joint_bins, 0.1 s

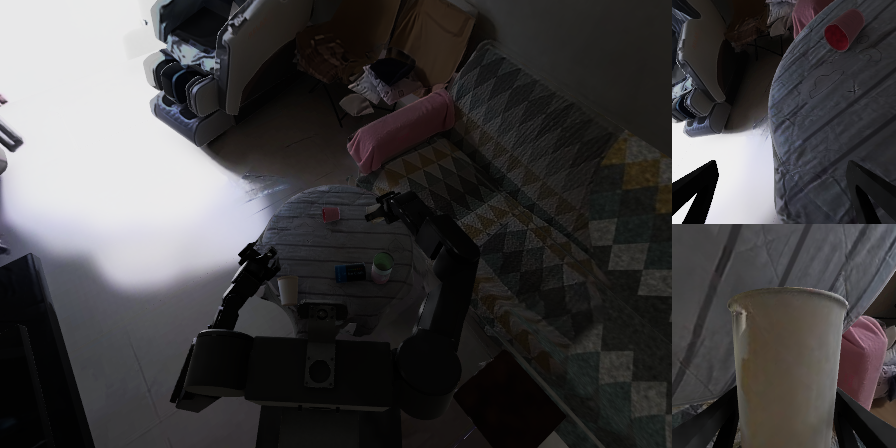R joints -68 22 78 -50 22 51 0, 637 -184 108, 44 17 -88, 76 44 47, 60. L joints -3 -25 -6 116 -2 -19 -42, 414 227 167, 88 -15 -45, -40 -75 -52, 86. Camera -105 -36 1234, 51 3 -86, 4 -100 0

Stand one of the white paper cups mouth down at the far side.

127 125 132 126 133 132 137 146 129 121 124 131 124 121 128 218
